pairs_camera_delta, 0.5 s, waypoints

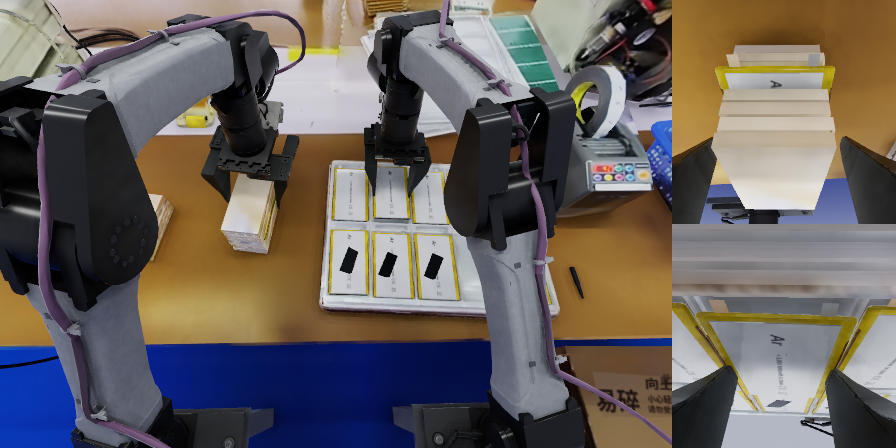R 101 -63 603, -1 65 76, 100 5 -3, 59. L -142 -49 570, -2 50 86, 99 12 -5, 87. Camera 551, 0 -46 -89

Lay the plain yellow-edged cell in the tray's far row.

R: position x=+0 y=+1 z=-2 rotation rx=+0.2 ry=-0.5 rz=-0.3 grip=-14 | L: position x=-3 y=+19 z=+1 rotation rx=+1.5 ry=+0.1 rz=-0.4 grip=+1
